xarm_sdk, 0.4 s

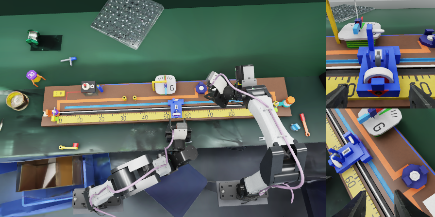R 395 -179 162, 27 62 -74, 83 -53 -14, 27. L 304 -47 70, 98 -3 -19, -3 -100 -2, 58. Camera 81 24 1084, 27 -1 -96, -5 -100 0
right.set_servo_cartesian([395.2, -178.7, 161.6, -169.3, -41.6, 50.3])
right.set_gripper_position(260)
left.set_servo_cartesian([304.2, -47.3, 69.5, -174.6, -78.8, -7.1])
left.set_gripper_position(549)

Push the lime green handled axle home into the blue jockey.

right.set_servo_cartesian([395.1, -178.7, 161.5, -169.3, -41.4, 50.3])
right.set_gripper_position(263)
left.set_servo_cartesian([297.2, -45.4, 76.1, -175.1, -79.9, -5.1])
